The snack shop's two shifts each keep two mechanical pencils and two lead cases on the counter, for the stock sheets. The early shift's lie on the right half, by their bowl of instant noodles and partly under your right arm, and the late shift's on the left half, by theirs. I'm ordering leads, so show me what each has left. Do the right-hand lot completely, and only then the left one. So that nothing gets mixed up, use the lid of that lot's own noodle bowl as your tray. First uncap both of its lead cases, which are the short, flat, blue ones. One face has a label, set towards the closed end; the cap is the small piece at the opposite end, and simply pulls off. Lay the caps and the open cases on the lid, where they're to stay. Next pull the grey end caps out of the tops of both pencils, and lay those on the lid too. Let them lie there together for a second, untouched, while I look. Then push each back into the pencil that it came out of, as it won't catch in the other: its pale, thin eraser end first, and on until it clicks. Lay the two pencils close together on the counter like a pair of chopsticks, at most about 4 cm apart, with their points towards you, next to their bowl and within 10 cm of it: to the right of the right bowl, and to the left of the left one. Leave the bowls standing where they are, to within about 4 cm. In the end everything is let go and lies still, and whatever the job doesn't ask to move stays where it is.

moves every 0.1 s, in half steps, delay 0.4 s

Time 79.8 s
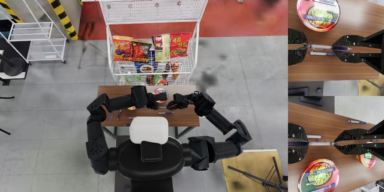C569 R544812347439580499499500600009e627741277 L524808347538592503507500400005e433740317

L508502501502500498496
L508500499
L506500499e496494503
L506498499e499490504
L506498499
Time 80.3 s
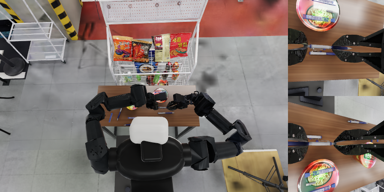C569 R544812347440580499499500600009e627741277 L525809347538592502507500400005e431737318

L506498499
L506498499
L506498499
L506498499
L506498499
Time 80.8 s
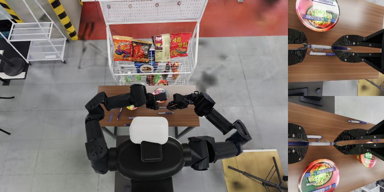C569 R544812347440580499499500600009e627741277 L525809347540592503507500400005e428737317

L506498499
L506498499
L506498499
L506498499
L496496499500502490496
L486496498501502480496
L484498498501502480496
R506504501 L480504499502500486496
R508506501 L480504501500498490496
R508504501 L478504501501498492496
R506504501 L482504501501500480496
R506504501 L484508500501500467496
R504504499 L484512498501498464496
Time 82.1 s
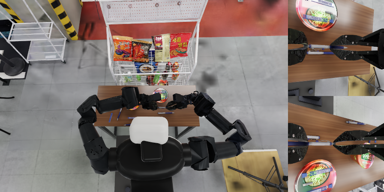C569 R543811347439579499498500600009e627741277 L522808346553585503506500400005e416738311

R502502500 L488512498501498464496
R500500500 L488514498499498480496
L486514498
hold
hold
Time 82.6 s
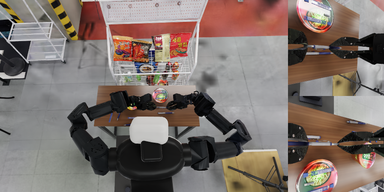C569 R544812347439579499498500600009e627741277 L521809346575566504505500400005e405741301

hold
hold
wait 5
L504498497
L505496495
L508496497
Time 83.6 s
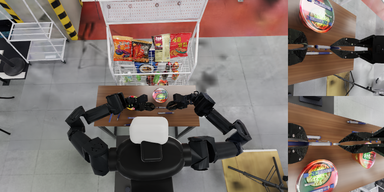C569 R544812347439579499498500600009e627741277 L519809346575566504506500400005e403743298

L508498501
L510500500
L510502500
L506502501
L504504501
L504504501
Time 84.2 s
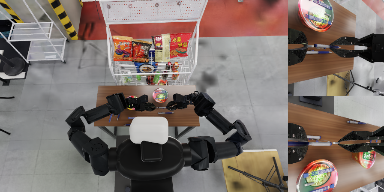C569 R544812347439579499498500600009e627741277 L521809346575566504505500400005e403743298

L506504501
L506504501
L506502501
hold
hold
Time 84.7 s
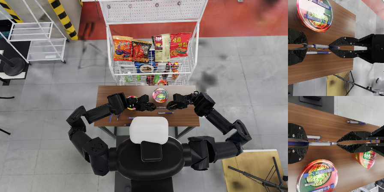C569 R544812347439579499498500600009e627741277 L521809346575566504506500400005e404743299

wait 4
L500498500500500510496
L500494500499500518496
L502488502500502524496
L503488504500504526496
L507488505501504522496
